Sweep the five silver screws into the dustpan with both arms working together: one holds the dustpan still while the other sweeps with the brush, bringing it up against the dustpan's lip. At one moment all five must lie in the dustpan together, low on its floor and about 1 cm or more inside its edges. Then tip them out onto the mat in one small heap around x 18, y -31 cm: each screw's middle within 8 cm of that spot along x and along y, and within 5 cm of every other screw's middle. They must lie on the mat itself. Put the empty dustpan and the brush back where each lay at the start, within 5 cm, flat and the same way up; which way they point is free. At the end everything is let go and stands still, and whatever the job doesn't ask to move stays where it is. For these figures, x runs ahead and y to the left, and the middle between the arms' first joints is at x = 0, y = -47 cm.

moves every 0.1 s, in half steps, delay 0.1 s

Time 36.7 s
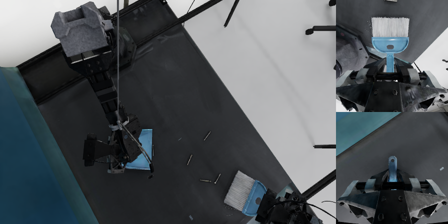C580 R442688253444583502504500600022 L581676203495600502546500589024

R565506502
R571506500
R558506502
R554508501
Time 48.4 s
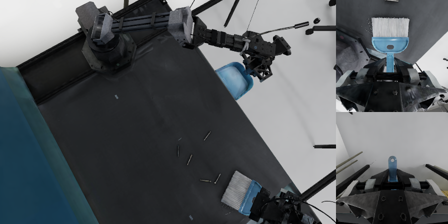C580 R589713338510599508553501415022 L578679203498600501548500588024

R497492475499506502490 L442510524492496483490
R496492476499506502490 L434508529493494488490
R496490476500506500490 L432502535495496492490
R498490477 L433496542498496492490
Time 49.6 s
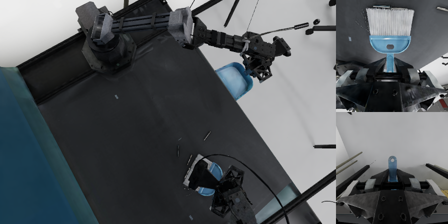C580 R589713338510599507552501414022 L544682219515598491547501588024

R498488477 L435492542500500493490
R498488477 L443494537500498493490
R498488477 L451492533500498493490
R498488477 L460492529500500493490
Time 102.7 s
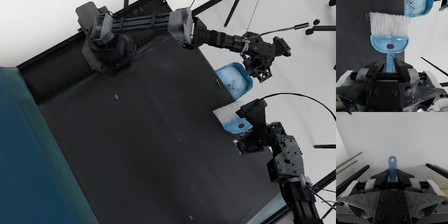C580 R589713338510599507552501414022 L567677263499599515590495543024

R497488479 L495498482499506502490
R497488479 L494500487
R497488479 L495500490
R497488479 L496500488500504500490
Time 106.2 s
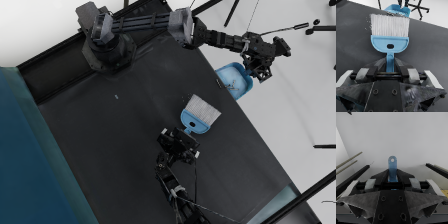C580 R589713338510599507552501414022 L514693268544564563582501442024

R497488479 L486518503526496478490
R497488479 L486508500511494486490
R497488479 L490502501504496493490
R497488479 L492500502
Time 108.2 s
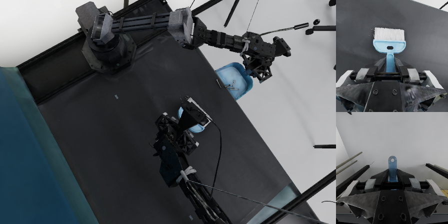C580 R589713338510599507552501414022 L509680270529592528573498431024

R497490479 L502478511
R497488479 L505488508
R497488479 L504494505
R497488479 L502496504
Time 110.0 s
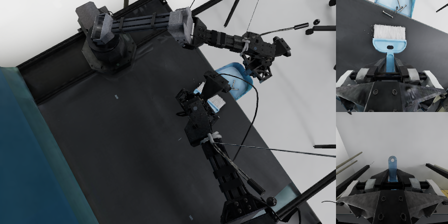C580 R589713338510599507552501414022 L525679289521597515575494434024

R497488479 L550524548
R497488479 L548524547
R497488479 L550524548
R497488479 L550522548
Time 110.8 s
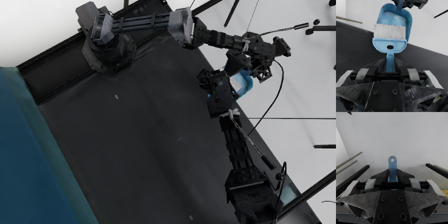C580 R589713338510599507552501414022 L542682306522597514574493433024

R497488479 L489528498
R497488479 L489528498
R497488479 L491528496
R497488479 L492492495
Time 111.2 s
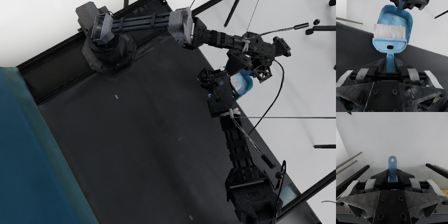C580 R589713338510599507552501414022 L542683306521597515574494433024

R497488479 L493454493
R497488479 L499452468498498499490
R497488479 L508466443
R497488479 L512470429503498499490
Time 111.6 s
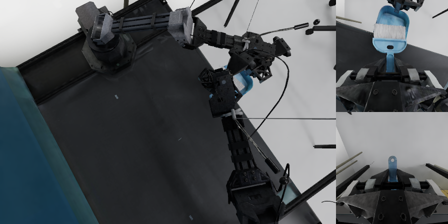C580 R589713338510599507552501414022 L543677303522597513575492434024

R497488479 L516476423505500496490
R497488479 L521488419505502496490
R500488478 L521498419505500496490
R497488479 L521500419506500494490
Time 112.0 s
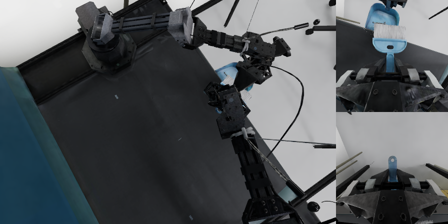C580 R589713338510599507552501414022 L547673290524596516575492434024

R499488480 L524504418506500494490
R497488479 L522508421505500496490
R497488479 L511510443
R497488479 L512512451500500496490
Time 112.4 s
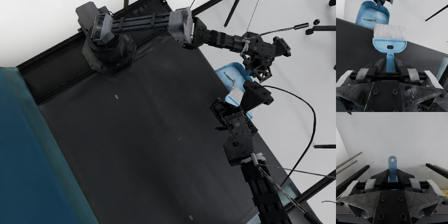C580 R589713338510599507552501414022 L552672278527594520575493434024

R497488479 L510514454
R497488479 L509514456501500498490
R497488479 L508514462501500498490
R497488479 L507516467
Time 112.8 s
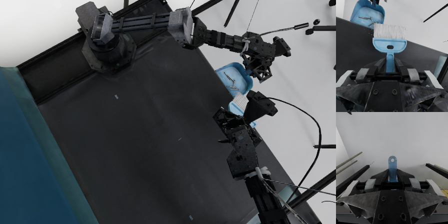C580 R589713338510599507552501414022 L554671271529593522575493434023

R497488479 L505516470
R497488479 L505516474498502499490
R497488479 L503516476
R497488479 L502518475
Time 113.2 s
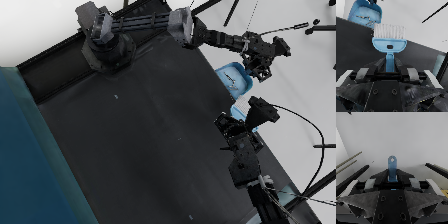C580 R589713338510599507552501414022 L555671268529593524575493434023

R497488479 L502518475498500499490
R497488479 L500516481
R497488479 L500516486
R497488479 L498518489
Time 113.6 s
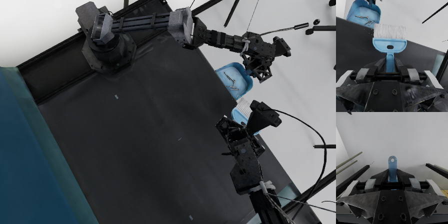C580 R589713338510599507552501414022 L556671266530592525575493434023

R497488479 L499518490
R497488479 L498518492
R497488479 L497518491
R497488479 L498516492
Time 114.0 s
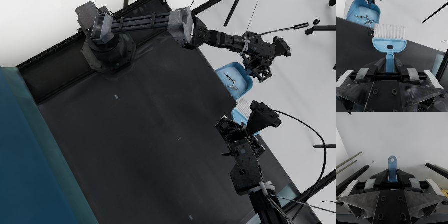C580 R589713338510599507552501414022 L556672265530592524575493434023

R497488479 L498512496
R497488479 L498510496
R500488478 L497508498
R497488479 L497506498
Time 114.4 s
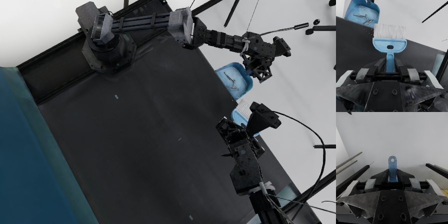C580 R589713338510599507552501414022 L556672265530592524574493433023

R498488477 L498506499
R497488479 L498504499
R497488479
R497488479
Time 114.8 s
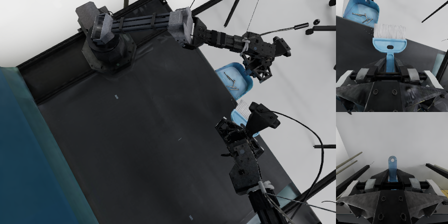C580 R589713338510599507552501414022 L556673264530592523574493434023

R497488479
R497488479
R497488479
R505484489501506498490
R511480498503506495490
R517476504504506493490
R523474512506504490490
R525472516505504489490 L487496527497500501490
R526472519505502489490 L475492553
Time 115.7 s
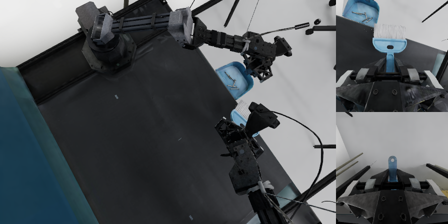C580 R589712338511599508551501414022 L556673265530593523574492433023

R526472519505502489490 L466482576499500502490
R524464518505502489490 L463478581498498503490
R518460516504502491490 L462476582
R516452512504502491490 L464476582500500504490
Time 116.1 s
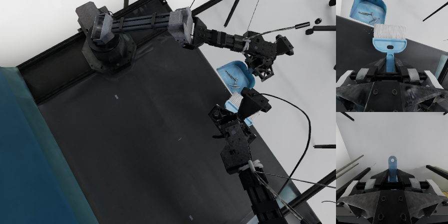C580 R591712339514599510550501413022 L550673275529594519574490433023

R516442512504502491490 L464476582
R516436508504502491490 L463476583501498506490
R516436508505502489490 L463476581
R513446509504502491490 L463490576
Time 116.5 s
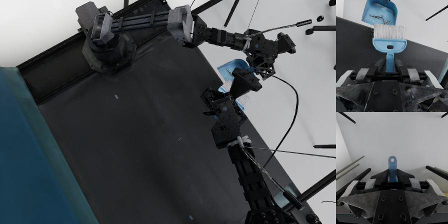C580 R592708340516598511550502413022 L544672289528595517574490433023

R513456506503502492490 L467500567
R512462503502500494490 L473502554503498502490
R512462503502500494490 L486506536
R514464504503502492490 L495508526
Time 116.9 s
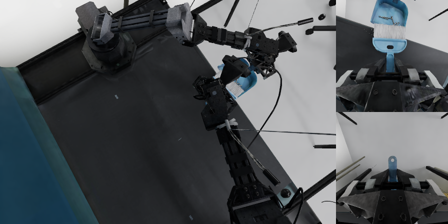C580 R591707341516598512550502413022 L539675298527595516574490434023

R515462503501502491490 L503508518
R514464500501502491490 L505504518
R509478501 L505492515506500502490
R502492501 L505490515
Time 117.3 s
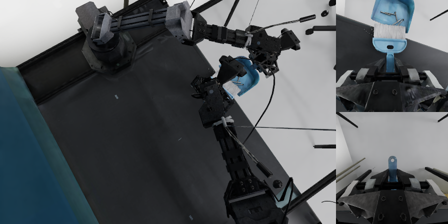C580 R593703341519597512550501413022 L538680300527595516575490434023

R500496500 L507492514
R500496500 L507496512
L509496513
L510498514
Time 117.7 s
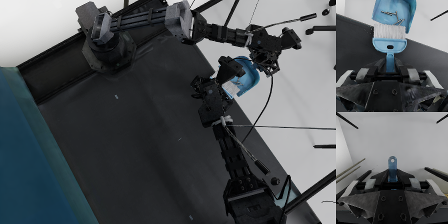C580 R593702341520597512549501413022 L538682301526595516575490434023

L509496508
L509492508
L510488506
L510486506
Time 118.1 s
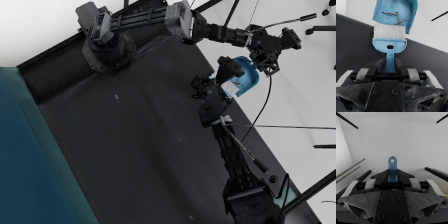C580 R593702341520597512549501413022 L538683301526595517575491435023

L511486505
L511486505
L508488505
L509488504
L504488505
L501488503
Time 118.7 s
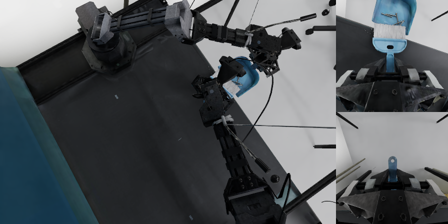C580 R593702341520597512549501413022 L539683302526595517575491434023

L499490502
L499490502
L499490502
L499490502
L499492502
L499494502
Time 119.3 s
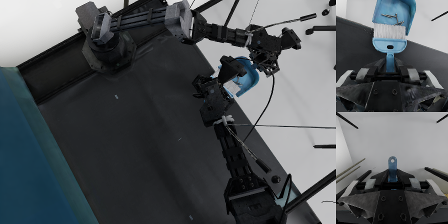C580 R593702341520597512549501413022 L539683302526595517575491434023

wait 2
L500504500
L500510500
L500516500
L499518497
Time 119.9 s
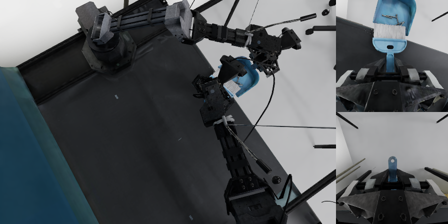C580 R593702341520597512549501413022 L539683302526595518575492434023

L499516497
L499510497
L499510497
L499512497
L499510497
L499510497
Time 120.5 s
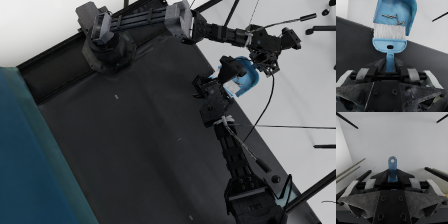C580 R593702341520597512549501413022 L539683302526595518575492434023

L501510498
L502510497
L501508498
L501506498
L498504499
L498506499
L501504498
L501504498
L500504500
L500504500
L501504498
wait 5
L493476493
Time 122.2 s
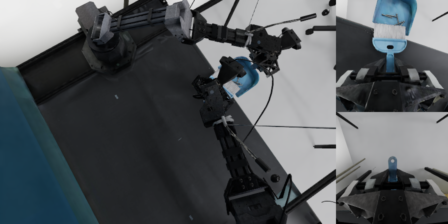C580 R593702341520597512549501413022 L539684302526595518575492434023

L488452485
L478440464
L466426450
L457420441506496502490
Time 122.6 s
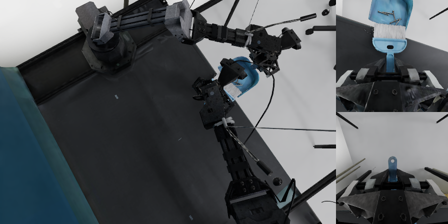C580 R593702341520597512549501413022 L539681297527595514573489433023

L463436457506496502490
R496498509 L494450454506484502490
R493496519 L523456449504470500490
R494496520 L531456456506472502490
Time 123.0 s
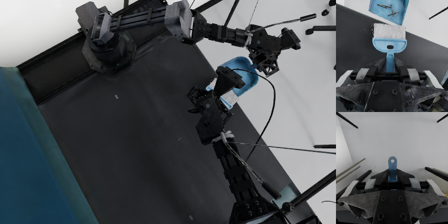C580 R593702341520597512549501413022 L535674288526595516578490438023

R498484518 L539462454505472503490
R500474514 L543466444503466502490
R500472507 L537470453503472502490
R500462504 L536472452503472502490
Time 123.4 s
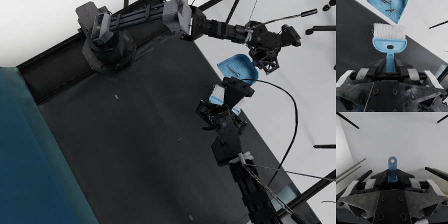C580 R592700343520597512549501413022 L541670278522595521588490454023

R500454500 L538476444502466504490
R501458498 L532478454502472504490
R500454486499504497490 L536478452503472502490
R496450473499506497490 L537482443502468501490
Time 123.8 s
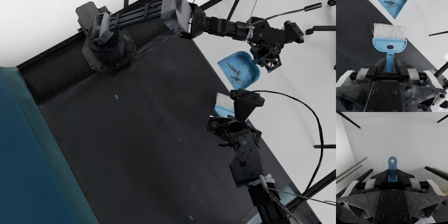C580 R591695343519597513550502413022 L548667269517596525596491472023

R494458472499506497490 L532484454502474504490
R486470463500510500490 L534486451502472504490
R480474454499512502490 L538488444501468503490
R483480460499508502490 L530488453502474504490
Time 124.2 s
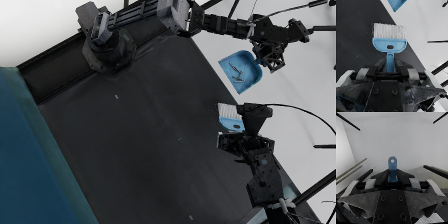C580 R590687339521597512547501412022 L554665260511596527599491492023

R480474449499510502490 L533490452502474504490
R472472439500512504490 L537492443501468503490
R474474448498512503490 L531494451501474503490
R472474439498514503490 L531496456501478503490
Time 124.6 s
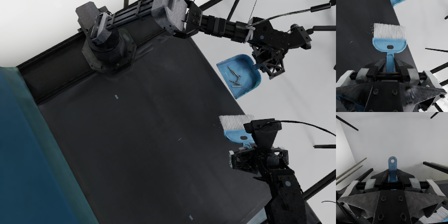C580 R586682331520597510542501409022 L561664250505596528599491511023

R471472438498514506490 L528498456501476503490
R468466432498514506490 L529498452501472503490
R477478450498510503490 L521500468501484503490
R477480443494508510490 L523500465501482503490
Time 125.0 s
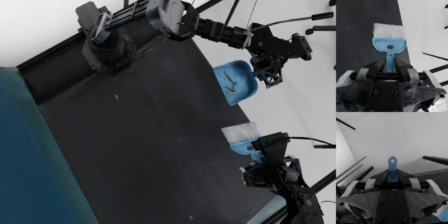C580 R581678321518598508535502406022 L567663242501596529596491527023

R468488439491506521490 L526502452499472502490
R468498442492506523490 L530500453498476503490
R453518444492504531490 L535502449498476503490
R439524444489504536490 L535504442498470503490
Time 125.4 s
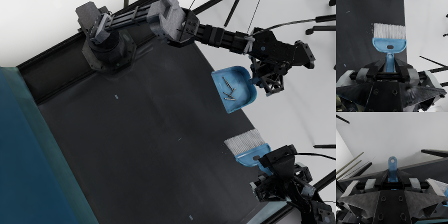C580 R576673312508600503532500405022 L572662234497596528590490543023

R444526454489502531490 L530504450498474503490
R442526458489500531490 L531506448498474503490
R435526456490500534490 L531504444498468503490
R440528459491500532490 L529504452498476506490
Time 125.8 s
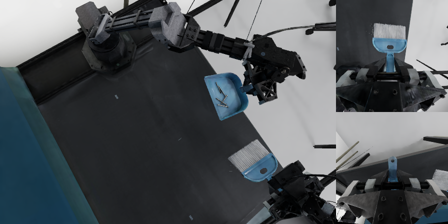C580 R566673304491600497531499405022 L579662225493596526579490560023

R439532458492500535490 L530506450498478506490
R440534459492500535490 L526506452498474506490
R446530463493500533490 L525508454497476505490
R463522472494500520490 L514508471498486506490
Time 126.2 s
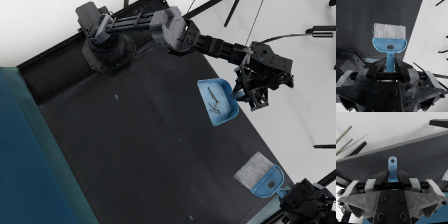C580 R556675298474596491531500405022 L586661215488596524568490573023

R468522475495502518490 L501508487498494506490
R469522478495500518490 L494506498
R470522481497500519490 L492506502
R473524483496500517490 L493506503
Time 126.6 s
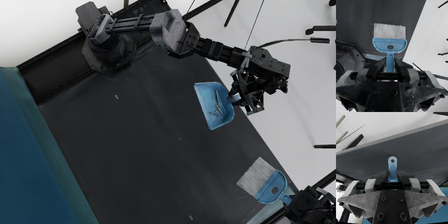C580 R552675294466593488531499405022 L587662213487597523565491576023

R475526484496500517490 L493506503
R476524485497500515490 L496506502
R476524485499500516490 L496506502
R475526487499500516490 L497504501
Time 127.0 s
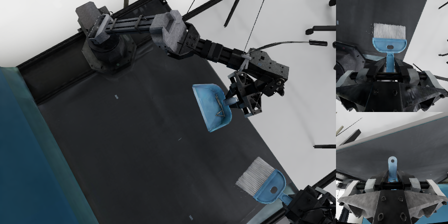C580 R549675292461591486531499405022 L587662213486596523565491576023

R478526486499502513490
R486522489498500511490
R488524492501500510490
R491522496502500508490
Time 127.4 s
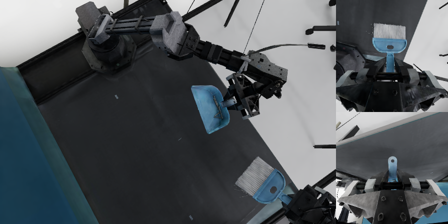C580 R547675291458589485531499405022 L587662213485596523565492576023

R493522496500500507490
R494520494
R494520494
R495514497
